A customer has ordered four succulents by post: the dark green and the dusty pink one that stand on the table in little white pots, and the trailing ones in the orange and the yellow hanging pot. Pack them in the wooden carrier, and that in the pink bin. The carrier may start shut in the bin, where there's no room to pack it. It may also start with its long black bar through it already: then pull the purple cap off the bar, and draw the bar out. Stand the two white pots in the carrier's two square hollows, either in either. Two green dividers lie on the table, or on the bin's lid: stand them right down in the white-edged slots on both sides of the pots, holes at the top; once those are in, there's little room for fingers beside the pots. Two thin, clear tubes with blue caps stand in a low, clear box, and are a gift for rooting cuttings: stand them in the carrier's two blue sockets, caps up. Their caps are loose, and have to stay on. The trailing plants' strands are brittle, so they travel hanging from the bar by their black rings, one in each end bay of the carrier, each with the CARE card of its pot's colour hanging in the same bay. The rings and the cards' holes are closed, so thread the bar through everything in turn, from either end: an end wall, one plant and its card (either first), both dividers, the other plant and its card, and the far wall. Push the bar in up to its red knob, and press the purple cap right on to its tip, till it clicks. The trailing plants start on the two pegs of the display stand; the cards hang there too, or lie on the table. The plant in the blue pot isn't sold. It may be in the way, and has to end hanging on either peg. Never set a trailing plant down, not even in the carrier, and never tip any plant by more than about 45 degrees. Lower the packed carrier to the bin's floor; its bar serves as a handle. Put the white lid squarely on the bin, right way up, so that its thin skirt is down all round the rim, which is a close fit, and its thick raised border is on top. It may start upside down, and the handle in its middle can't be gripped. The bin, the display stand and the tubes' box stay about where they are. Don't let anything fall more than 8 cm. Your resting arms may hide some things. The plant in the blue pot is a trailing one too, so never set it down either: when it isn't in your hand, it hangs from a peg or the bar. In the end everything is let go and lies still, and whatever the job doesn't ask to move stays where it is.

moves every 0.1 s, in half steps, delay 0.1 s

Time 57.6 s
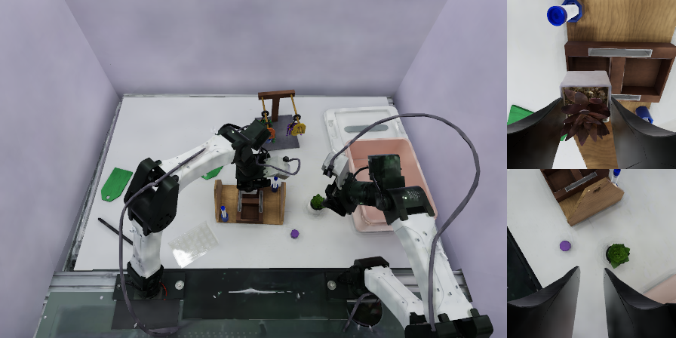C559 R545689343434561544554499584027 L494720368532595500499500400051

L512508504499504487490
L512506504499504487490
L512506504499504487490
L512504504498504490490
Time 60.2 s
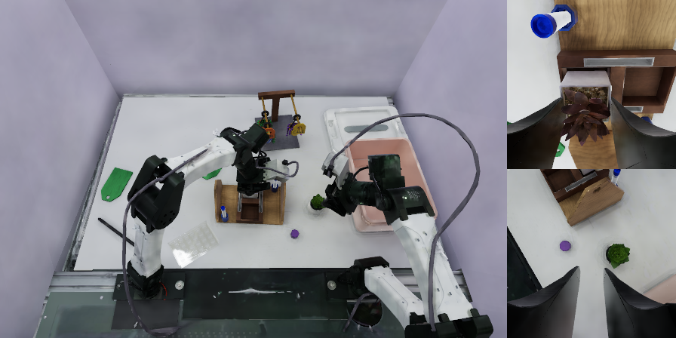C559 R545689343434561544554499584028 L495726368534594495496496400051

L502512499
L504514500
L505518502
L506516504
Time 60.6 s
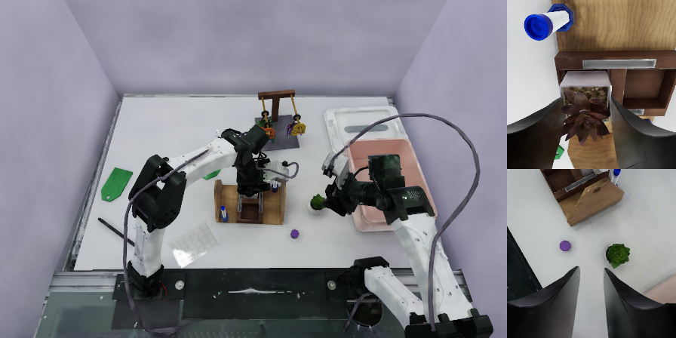C559 R545689343434561544554499584028 L495727368534594495496496400051

L505512502
L504506500
hold
hold
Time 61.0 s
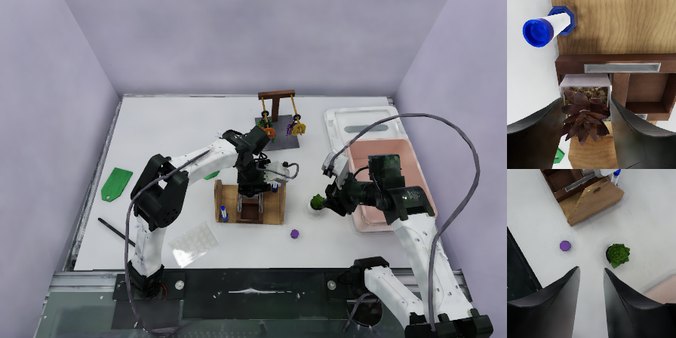C559 R545689343434561544554499584028 L495729368534594495496496400051

hold
L502502499501500502522
L500502500501500502522
L500502500501500502521
hold
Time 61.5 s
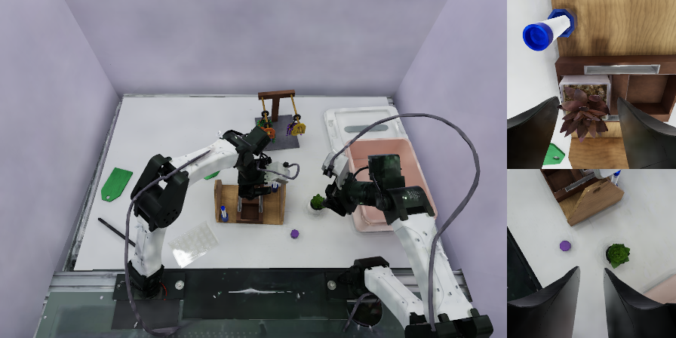C559 R545689343434561544554499584028 L496729368534594495496496400071

hold
hold
hold
hold
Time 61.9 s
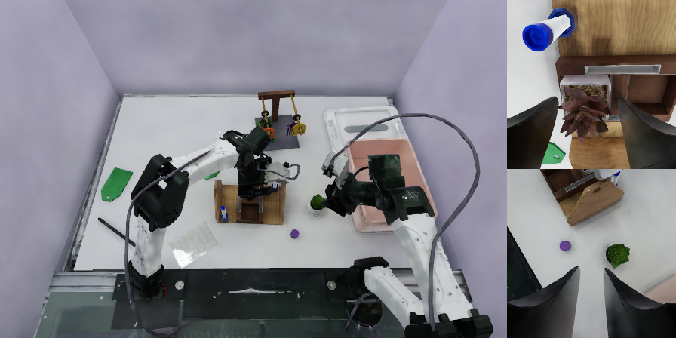C559 R545689343434561544554499584028 L496729368533594495496496400071

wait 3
R500502500500500500540 L497466497
R500502500500500500540 L495432493
R503502501499502498540 L493414494
R506504504500502496514 L493402494
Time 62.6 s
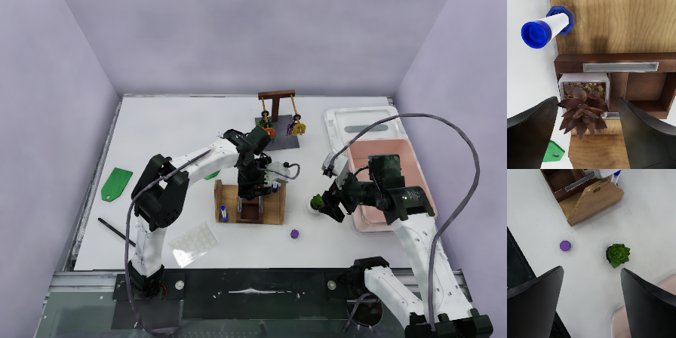C559 R545689343434561544554499584068 L495727368533594495496496400071

R510522520496506484509 L483404496502492499500
R516542534493510473500 L472404496500486500500
R521568550482514458500 L461406505495476504500
R524586557477518449500 L454408510492468508500
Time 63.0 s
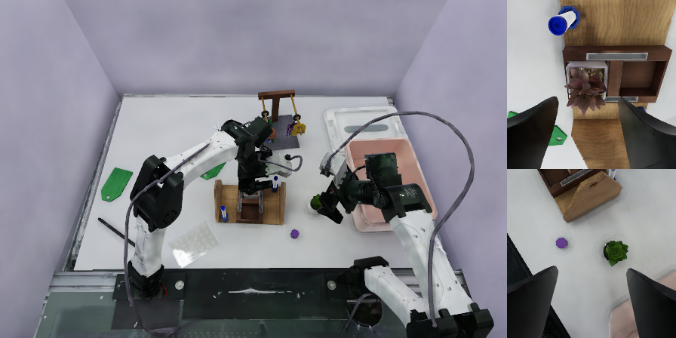C559 R546694345439568541555498584079 L495717368532595495499495400071

R527592556473520446500 L436394533493450509500
R531584554476520447500 L420388546491434510500
R526562548482516456500 L408406571493418509500
R519546546485512463500 L401432589493404509500
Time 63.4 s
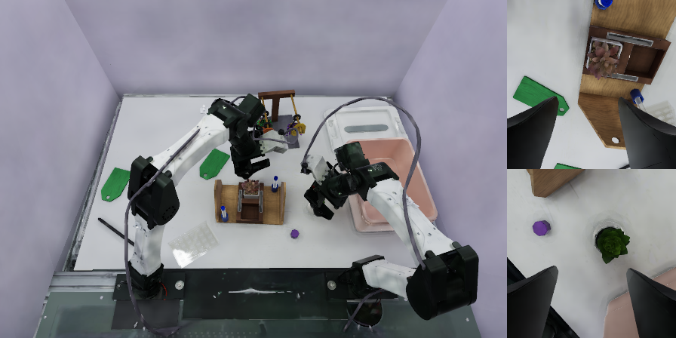C559 R548711350461589526559502581079 L489699378533594505525497403071

R512518538494510476500 L400484604494400507500
R508498529503508486500 L407520619497400503500
R506484519508506492500 L415578607497410503500
R505480517509504496500 L426614602501420502500
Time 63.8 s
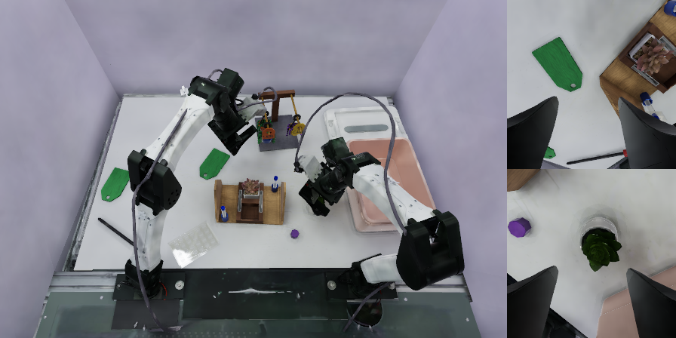C559 R550716353470593521561501579079 L474700394525596516567496426071

R502480516507502497500 L442632580503436501500
R501480517508502499500 L454638567503448501500
R501482513508502499500 L467616551503464501500
R502490506 L475592539503474501500
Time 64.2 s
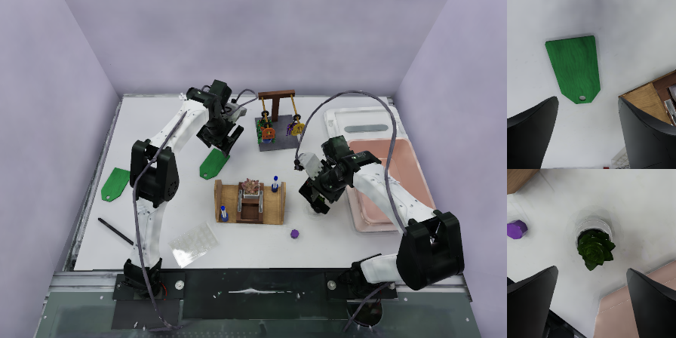C559 R550714355471593524562499579079 L466723400516597517585495447071

R502496499 L484550530504484500500
R499496498 L490518524506490500500
L492500518508494499500
L490496513506496500500
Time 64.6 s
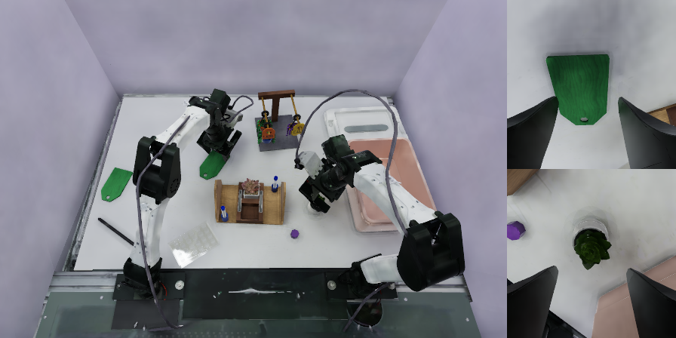C559 R550714355472592525562497578079 L465729402516597517587495451071

L489496511
L489494509
L490494506
L492494506
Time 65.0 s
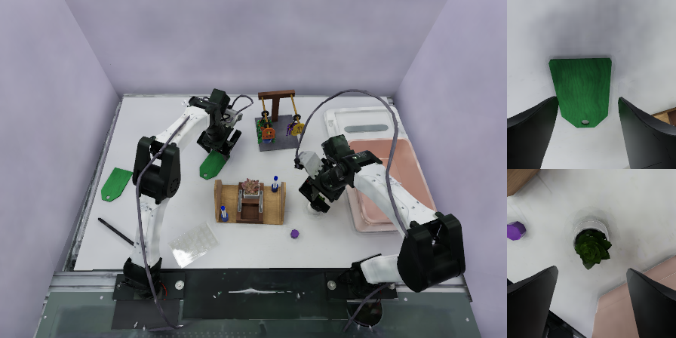C559 R550713355472592526562497578079 L465730403516597519588495452071

L496494502
L500492500
L502490499
L502492499
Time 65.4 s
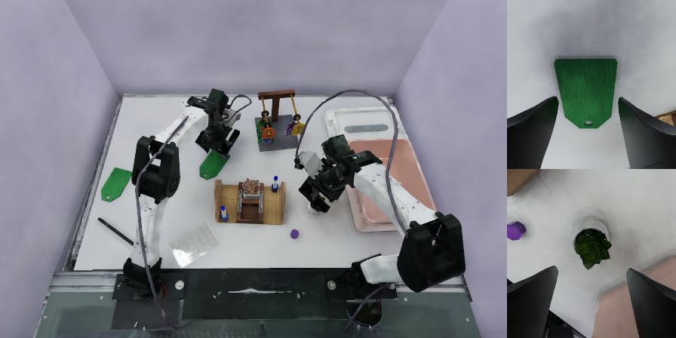C559 R550713355472592526562497578079 L464730404515597519588496453071

L502490499
L502490499
L502490499
L502492499
L502492499
L502494499
L502496499
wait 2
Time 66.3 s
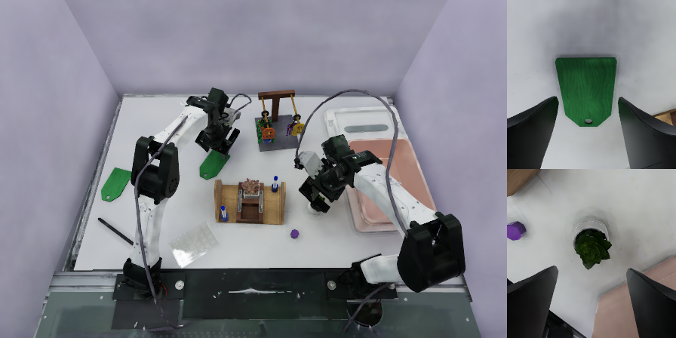C559 R550713355472592526562497578079 L464729404515597520588496453071

hold
R494518507503500501500
R488536514
R488536514
R489548511
R491552510
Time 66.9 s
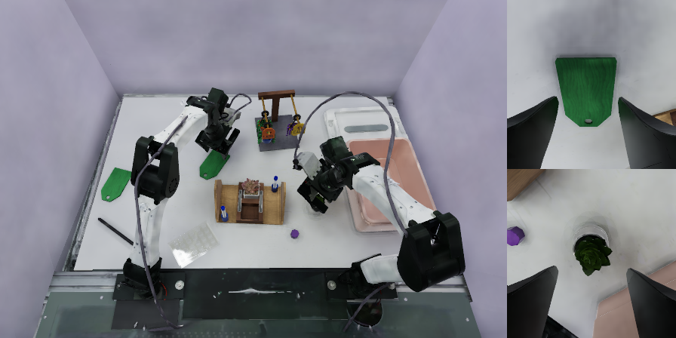C559 R549716356471592527562496579079 L464729404515597520588496453071

R493556509
R495554504
R498546505
R499540503
